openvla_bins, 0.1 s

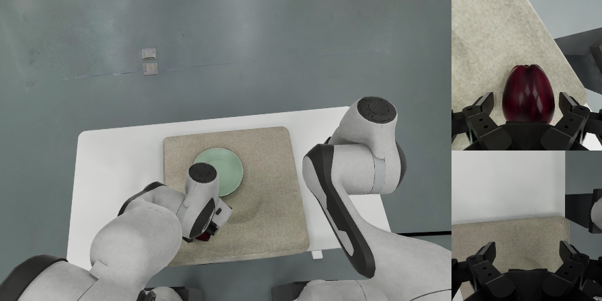R 279 66 894, 1 43 90, 3 90 -43, 85. L -84 250 1058, -9 60 79, -55 64 -54, 85. Camera 1155, -2 -41 -91

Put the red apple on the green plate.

128 128 128 128 128 128 255 128 128 128 128 128 128 255
